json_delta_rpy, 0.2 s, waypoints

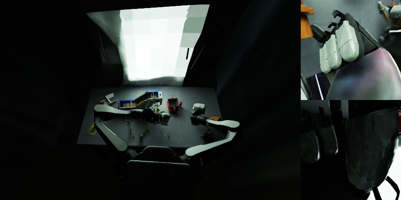R 431 -309 57, 11 14 -98, -86 51 -2, 28, tips 30 98 74, 32 44 78, 27 73 8, 43 70 -3, 56 69 -17. L 346 11 122, 24 37 -90, 4 -93 -37, 18, tips 27 -91 78, 28 -46 80, 22 -72 16, 38 -71 6, 54 -70 -5. Camera -198 31 1221, 54 4 -84, 9 -100 2

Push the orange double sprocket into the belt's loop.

{"right": {"position": {"x": -0.1, "y": 0.4, "z": 0.5}, "rotation": {"roll": 0.4, "pitch": 0.1, "yaw": -0.1}, "grip": 0.33, "thumb": {"thumb_x": 0.1, "thumb_y": -1.3, "thumb_z": -0.2}}, "left": {"position": {"x": 27.4, "y": -7.9, "z": 26.6}, "rotation": {"roll": 12.0, "pitch": -7.9, "yaw": 1.8}, "grip": 0.00, "thumb": {"thumb_x": 0.0, "thumb_y": -0.1, "thumb_z": 0.0}, "ring": {"ring_x": 0.0, "ring_y": 0.0, "ring_z": -0.1}}}
